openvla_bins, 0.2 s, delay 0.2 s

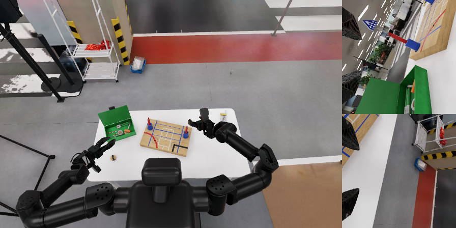R 171 33 1299, -27 -27 93, 95 -25 20, 71. L -400 162 1211, 54 -54 65, -81 -12 57, 57. Camera 1327, -1 -55 -84

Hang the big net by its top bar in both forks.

142 127 130 128 129 131 206 128 128 128 128 128 128 155
